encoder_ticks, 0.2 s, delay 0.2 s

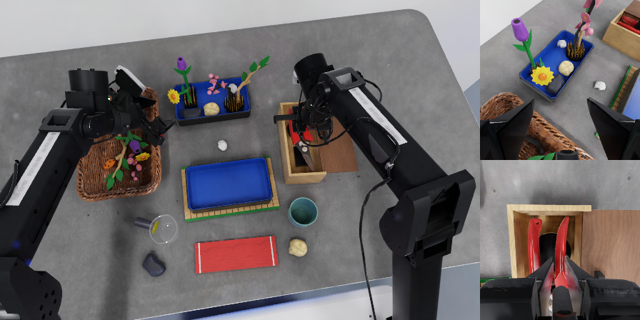R joints 12 134 117 -62 4 15, 487 -208 64, 20 -3 -98, -7 -100 1, 13. L joints -9 124 106 -34 30 34, 528 127 135, 42 -57 -70, -81 -59 0, 69. Camera 161 0 743, 36 -5 -93, -13 -99 0
2185,3567,3379,1340,2091,2216,13,1941,3457,3249,1658,2384,2438,69

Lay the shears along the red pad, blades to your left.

2186,3566,3484,1237,2092,2217,0,1941,3457,3249,1658,2384,2438,70
